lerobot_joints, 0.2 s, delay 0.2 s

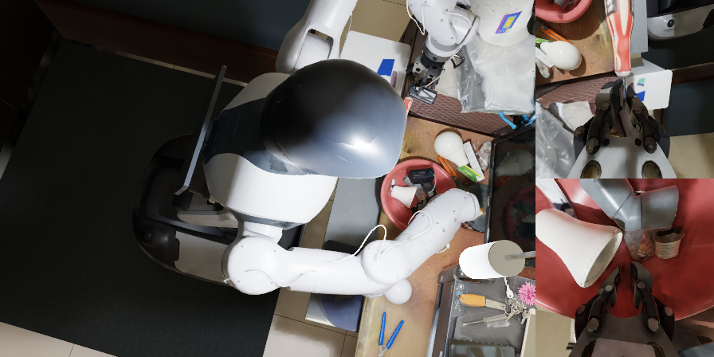R joints -3 -100 -25 -41 -24 -53 42, 443 81 19, -8 16 -98, 92 39 -2, 15. L joints 99 42 -77 -110 58 -49 18, 307 376 209, -4 -25 -97, -99 17 0, 6. Camera 51 -291 1393, -7 24 -97, 97 26 0
{"right_j1.pos": -3.2, "right_j2.pos": -100.0, "right_j3.pos": -25.1, "right_j4.pos": -41.5, "right_j5.pos": -23.8, "right_j6.pos": -53.2, "right_j7.pos": 41.7, "right_grip.pos": 13, "left_j1.pos": 98.6, "left_j2.pos": 41.6, "left_j3.pos": -77.4, "left_j4.pos": -110.2, "left_j5.pos": 57.6, "left_j6.pos": -49.0, "left_j7.pos": 18.3, "left_grip.pos": 5}

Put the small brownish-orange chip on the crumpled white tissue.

{"right_j1.pos": -3.3, "right_j2.pos": -100.2, "right_j3.pos": -25.2, "right_j4.pos": -41.1, "right_j5.pos": -24.1, "right_j6.pos": -53.3, "right_j7.pos": 41.4, "right_grip.pos": 0, "left_j1.pos": 98.6, "left_j2.pos": 41.6, "left_j3.pos": -77.4, "left_j4.pos": -110.2, "left_j5.pos": 57.6, "left_j6.pos": -49.0, "left_j7.pos": 18.3, "left_grip.pos": 0}
